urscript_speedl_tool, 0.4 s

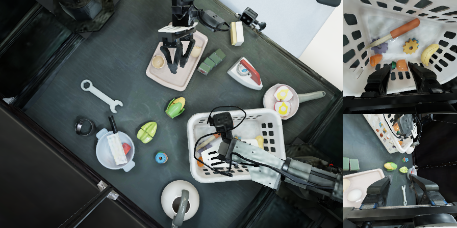R 21 597 181, 6 54 -84, -47 -72 -50, 47. L 177 692 -81, 18 97 -15, 96 -14 25, 45. Camera 757, 0 100 8, 100 0 0

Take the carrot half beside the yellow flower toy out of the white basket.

speedl(in_tool([0.031, 0.032, -0.010, -0.20, -0.13, -0.27]), a=5) # right
rq_move(55) # right
speedl(in_tool([0.089, -0.036, -0.185, -0.09, 0.18, -1.23]), a=5) # left
rq_move(255) # left
